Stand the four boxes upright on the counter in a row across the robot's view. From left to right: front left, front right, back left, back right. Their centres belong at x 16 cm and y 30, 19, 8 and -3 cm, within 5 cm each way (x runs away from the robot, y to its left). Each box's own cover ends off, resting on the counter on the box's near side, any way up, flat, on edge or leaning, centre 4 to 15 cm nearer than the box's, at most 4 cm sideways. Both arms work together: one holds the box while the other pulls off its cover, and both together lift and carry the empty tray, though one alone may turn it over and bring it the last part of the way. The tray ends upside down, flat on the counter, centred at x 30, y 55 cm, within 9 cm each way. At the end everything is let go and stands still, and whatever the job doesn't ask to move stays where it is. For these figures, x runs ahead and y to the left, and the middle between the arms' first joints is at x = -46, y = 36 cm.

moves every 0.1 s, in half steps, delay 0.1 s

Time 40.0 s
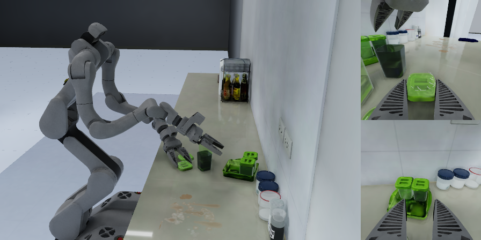C520 R552685646583552481478499402069e403659659 L505714663544540420412500452072e403660785

R553512549502510502500 L497498494500500500522
R551516549502508500500 L497498494500500500522
R547524546502506500500 L498498496500500500513
R538526541 L498498496
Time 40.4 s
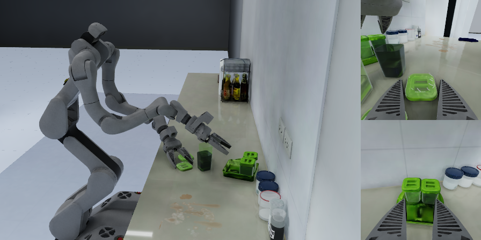C520 R561690656581554476472499404069e412655669 L505715663544540420412500452090e403660785

R527516526
R518510516502502498500 L495492507
R516510517 L491484515
R511506511 L488484521
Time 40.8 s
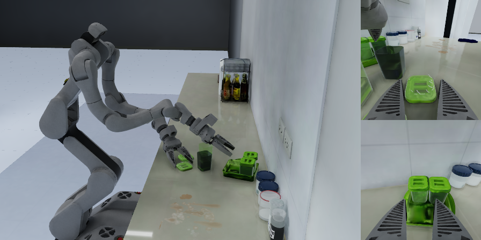C520 R566694661580554476471500404069e416653673 L505713663544540419412500452091e403660785

R506498503 L488486519
R504494500 L489490515
R502494500 L491492513
R502494500 L491492511
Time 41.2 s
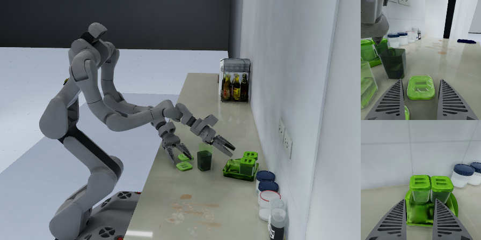C520 R567695662580554475471500404069e416652673 L503709666544540420412501452091e400659788

R502496500 L493494509
L493494509
L493494509
L493494509
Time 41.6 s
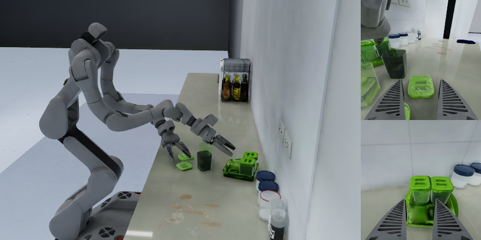C520 R567695662581554476471500404069e416652673 L502708668544540420412501452091e398659789

L495496507
L496498502
hold
hold
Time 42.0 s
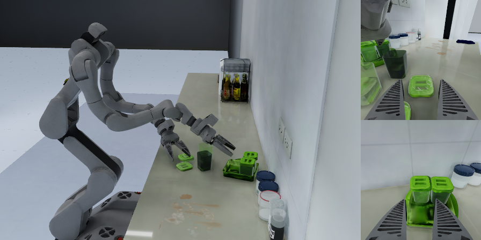C520 R567695662581554476471500404069e417652673 L502707668544540420412501452091e398659790

hold
R522516494
R543532488500498500500
R549536483
R546532479
R541526484
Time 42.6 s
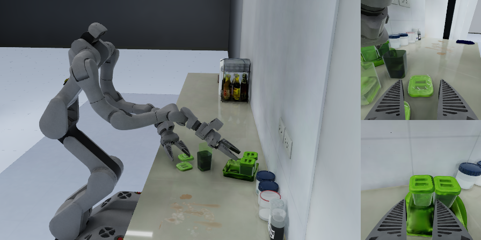C520 R575701660581554477472501404069e422649672 L501707669544540420412500452091e397659790

R533520489
R527514491
R521512492
R517510490
